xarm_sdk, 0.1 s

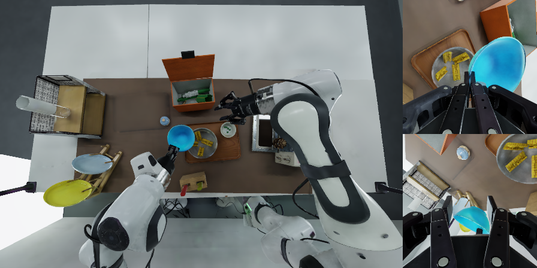R 573 -94 344, -5 72 -69, -73 -50 -47, 47. L 417 92 318, 45 -17 -88, 82 -30 48, 4. Camera 435 -17 874, 9 0 -100, 0 -100 0
right.set_servo_cartesian([572.6, -94.3, 344.3, -145.6, 33.4, -35.0])
right.set_gripper_position(457)
left.set_servo_cartesian([416.8, 92.0, 317.9, 151.3, 0.3, 69.7])
left.set_gripper_position(38)

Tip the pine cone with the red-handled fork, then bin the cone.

right.set_servo_cartesian([507.8, -45.1, 308.7, -156.8, 35.6, -24.3])
right.set_gripper_position(460)
left.set_servo_cartesian([433.9, 179.4, 334.8, 153.9, 0.5, 60.8])
left.set_gripper_position(1)
